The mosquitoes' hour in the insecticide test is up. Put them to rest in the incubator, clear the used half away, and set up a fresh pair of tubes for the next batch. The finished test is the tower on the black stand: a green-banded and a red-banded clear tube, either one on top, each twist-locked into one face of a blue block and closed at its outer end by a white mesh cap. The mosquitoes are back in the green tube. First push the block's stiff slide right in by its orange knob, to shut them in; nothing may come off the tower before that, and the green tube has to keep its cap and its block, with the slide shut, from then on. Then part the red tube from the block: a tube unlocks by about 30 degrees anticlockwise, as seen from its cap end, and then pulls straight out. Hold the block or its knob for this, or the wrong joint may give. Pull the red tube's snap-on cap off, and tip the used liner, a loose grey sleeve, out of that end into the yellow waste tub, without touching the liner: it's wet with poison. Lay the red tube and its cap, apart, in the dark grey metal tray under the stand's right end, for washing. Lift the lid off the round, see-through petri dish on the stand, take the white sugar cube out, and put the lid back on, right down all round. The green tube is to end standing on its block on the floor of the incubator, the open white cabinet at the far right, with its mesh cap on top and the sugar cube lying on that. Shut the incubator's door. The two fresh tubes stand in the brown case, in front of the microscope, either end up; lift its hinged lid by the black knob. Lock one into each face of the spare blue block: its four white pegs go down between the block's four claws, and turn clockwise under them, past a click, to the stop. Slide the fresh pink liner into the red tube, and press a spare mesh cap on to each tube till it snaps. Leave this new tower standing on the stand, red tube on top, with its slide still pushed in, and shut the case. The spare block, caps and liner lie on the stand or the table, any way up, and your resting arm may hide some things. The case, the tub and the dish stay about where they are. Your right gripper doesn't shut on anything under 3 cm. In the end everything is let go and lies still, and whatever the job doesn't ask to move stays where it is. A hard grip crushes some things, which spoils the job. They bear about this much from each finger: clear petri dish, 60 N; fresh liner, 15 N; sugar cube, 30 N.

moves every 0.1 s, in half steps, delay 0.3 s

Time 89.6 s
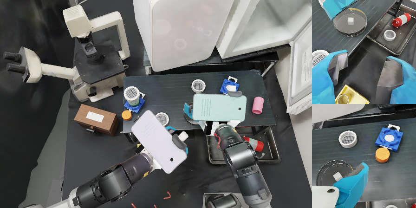C567 R539672320498568574600505498114 L515672290559567546562500421056

R492502490506494495500 L464486502501504498500
R497502491505496496500 L471492500
R500502493 L476492500
R499500494502496497500 L483492500500502500500
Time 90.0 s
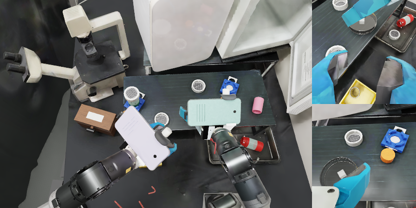C567 R536673318496566575600501504117 L505667293559565547562500422056

R499500494 L487496498
R499500494 L489496498
R499500494 L491494499499502497500
R502500494 L491494499
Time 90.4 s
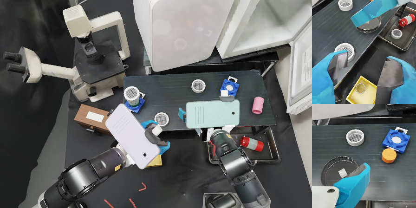C567 R536673317496566575600501505117 L500665293559565548562501421056

R503500495 L491494499
R505500496 L497498498
R505502496 L502504497
R502502497 L505504496
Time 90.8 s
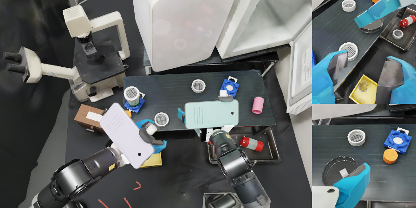C567 R535673317495565576600500506117 L498663294560564548562501422056

L508502496
L508502496
L508502496
L505502496
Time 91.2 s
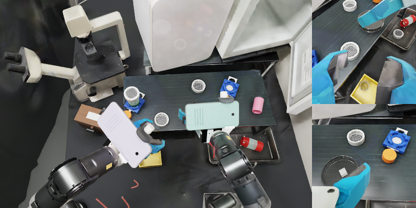C567 R536673317496565576600500506117 L497663294560564548562501422056

L504502498
hold
hold
hold
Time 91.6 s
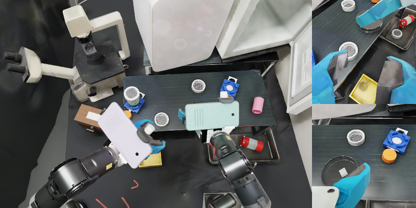C567 R536673317496565576600500506117 L498663293561564547561500421056

R501510503
R500518507
R501528513
R500532517
R502524516
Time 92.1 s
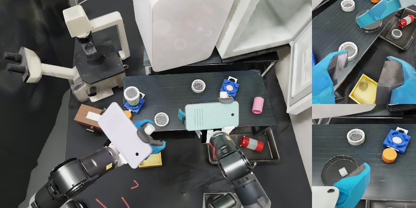C567 R535675317495565576600499506117 L498663293561564547561500421056

R502522516
R502522516
R502526516
R503526514
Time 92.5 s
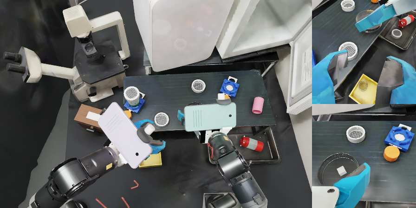C567 R535678318495564576600500507117 L498663293561564547561500421056

R502518511
R502516511
R502520511
R501522513
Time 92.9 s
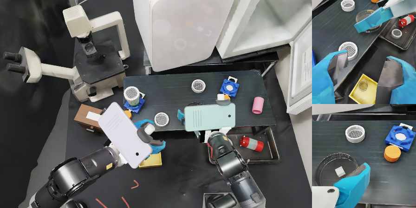C567 R535681319495564577600500507117 L498664293561564547561500421056

R502518511
R502512508500500500495
R503508507500500500495
R501508506500500500490
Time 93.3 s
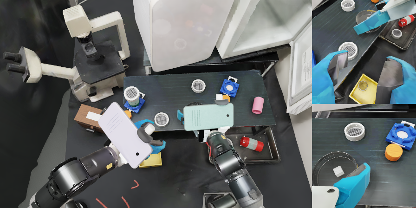C567 R535683320495564576600500507117 L498664293561564547561500421056

R501506506498500499490
R499504504497500501490
R501504503498500499490
R498502503500500500490
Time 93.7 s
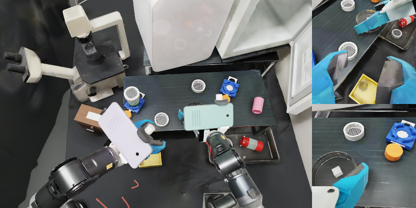C567 R536684321495564577600500506103 L498664293561564547561500421056

R498500503499500502490
R499500502500500500495
R500498500500500500495
R500500500500500500495
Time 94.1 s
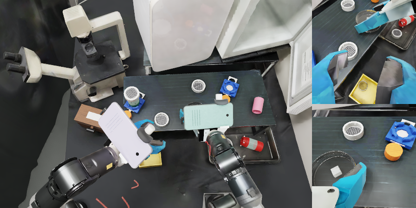C567 R536684321495564576600500507098 L498664293561564547561500421056

R500500500500500500505
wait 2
R500492500
R500486500
R500480500
R501476498
R501468496 L507502504
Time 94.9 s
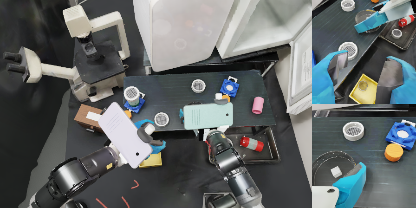C567 R536684321495564576600500507098 L498664293561564547561500421056

R501460496 L514504507
R505452496 L534508518500500500492
R506448499497502501500 L550508526500500500492
R514452507495504504500 L567508533500502500482
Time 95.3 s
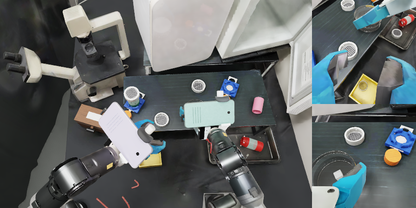C567 R536677322495564577600500506098 L499665294560565546561500421054

R524458518494506505500 L575510539502502501485
R523470516495504504500 L561506532503502499493
R528472526494504508500 L551504528
R539468539492504512500 L545500526
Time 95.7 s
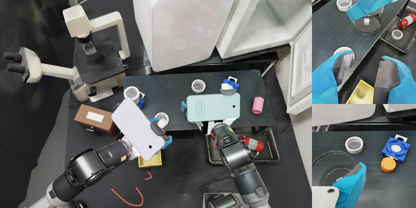C567 R538669324496565576600502504098 L509669299560567544560499420035

R538466540494504513500 L542496524503500499500
R535466541493500514500 L532496517
R533470537494500515500 L521496512
R531472533494498515500 L513496506
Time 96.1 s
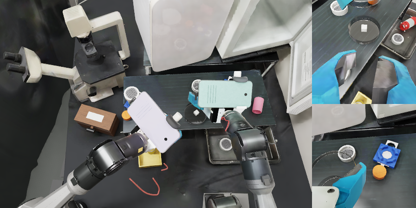C567 R544664331495567574600507500098 L516671303560567544560499420034

R519478522497498512500 L508494506
R513480516498498511500 L505492503
R511482512499498509500 L502492501
R512484511497496508500 L502492501
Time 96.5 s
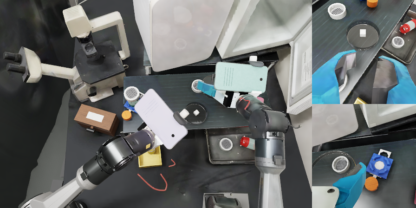C567 R551659338490568572599516498098 L519672304560567544560499420034

R509488508498496506500 L502492501
R505490506498496506500 L501492503
R502490504 L499494502
R502488504499498504500
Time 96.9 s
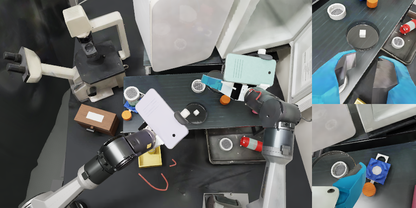C567 R554658341488569572598519498098 L519671304560567544560499420034

R502488504501498506500
R501490503501498506500
R498492499
R495494497
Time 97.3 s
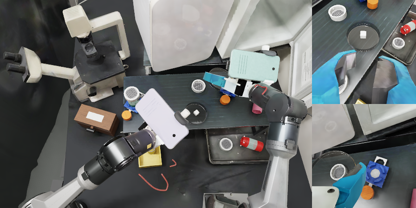C567 R555656342486568572598521498098 L519671305559567545560500420034

R496494495
R495496494
R495496494
R495496497
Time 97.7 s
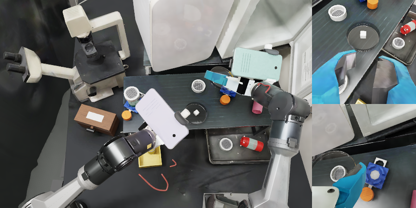C567 R556656343485568572597523498098 L519671305559567545560500420034

R497496498
R498496499
hold
hold
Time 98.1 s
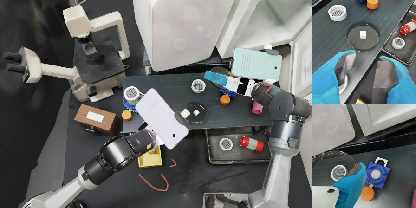C567 R555656343484568571597523499098 L519671305559567545560500420034

L507498504
L515500510
L532502524
L546510536
L555516544
L555520547
L552520545
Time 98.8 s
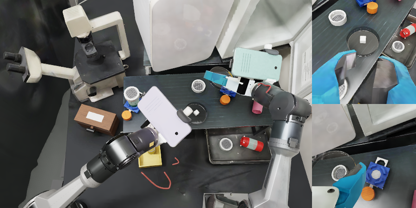C567 R555656343484568572597523499098 L525670309561565546560500420034

L550518544
L531516529
L521524519
L515530517
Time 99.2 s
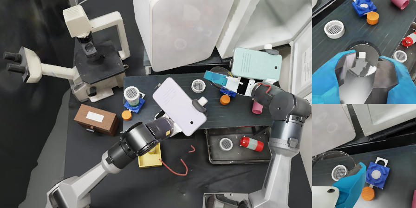C567 R555656343484568572597523499098 L534671315561565546560500420034

L510536514
L507540512
L503530509
L503526507
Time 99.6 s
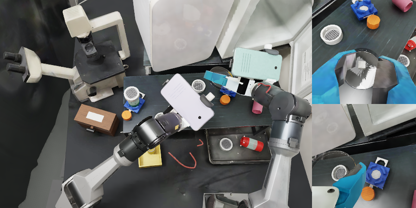C567 R555656343484568572597523499098 L538674318560566545560500420034

L501518506
L499518504
L499514504
L499514504
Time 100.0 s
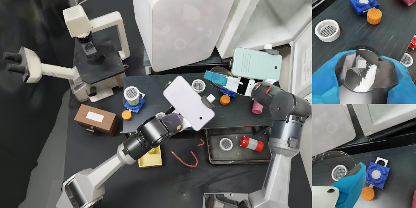C567 R555656343484568572597523499098 L539680319559567545560500420034

L498514503
L498514503
L498508503501500498495
L498504503501500498495
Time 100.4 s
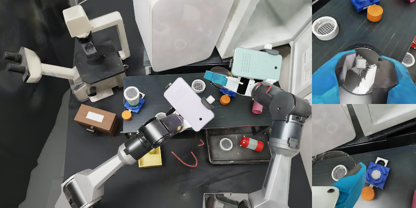C567 R555656343484568572597523499098 L539682319559567545560500420034

L496500502501500498495
L496498502500500500495
L496498502500500500495
L496500502500498500495
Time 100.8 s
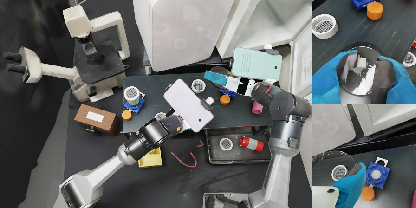C567 R555656343484568572597523499098 L539684319560567545560500420029

L496500502500500500495
L496500502500500500495
L496500502500500500495
L499502502500500500495
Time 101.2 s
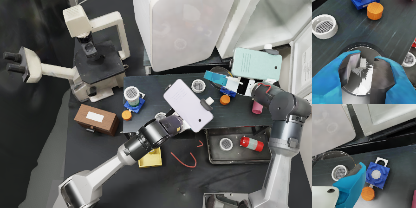C567 R555656343484568572597523499098 L539683319560566545560500420022

hold
hold
hold
hold
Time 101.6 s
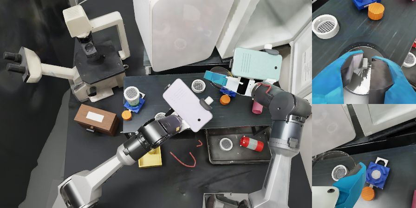C567 R555656343484568572597523499098 L539683319560566545560500420015

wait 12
L500500500500500500495
L500500500500500500495
hold
hold
hold
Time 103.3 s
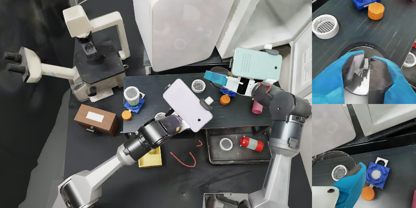C567 R555656343484568572597523499098 L539683319560566545560501420011

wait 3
L500490500
L498480499
L497462501
L496454499
L483454503499498502500
L471458504496496502500
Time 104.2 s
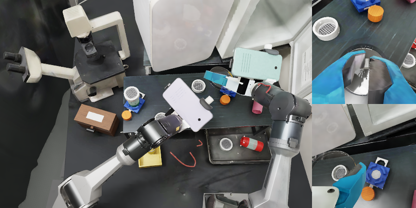C567 R555656343484568572597523499098 L539680319560565546560501420011

L449466511496492502500
L432470514497490501500
L434476516497492501500
L431470513498492499500
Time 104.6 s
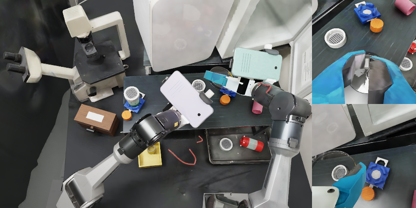C567 R555656343484568572597523499098 L535670321560565547561501421011

L429468512499492497500
L423468510501490498500
L445478506500494500500
L447474507501494498500
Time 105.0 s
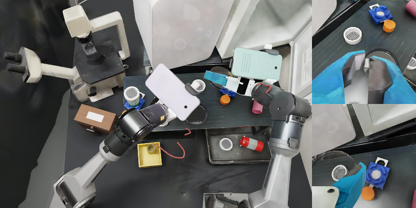C567 R555656343484568572597523499098 L524665325558564551566500425011

L437474508501492498500
L425470507502490497500
L443476505501492498500
L445474503502492497500
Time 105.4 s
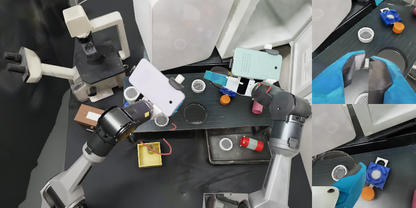C567 R555656343484568572597523499098 L514659327556562554569500428011

L437474503502492497500
L427472504502490497500
L447476503502492497500
L443482502501492498500
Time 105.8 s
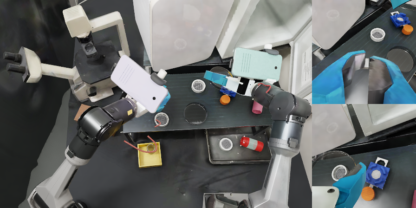C567 R555656343484568572597523499098 L503655328554560559573500432011

L438492502500492500500
L439496497500492500500
L452498499500492500500
L462502499497494501500
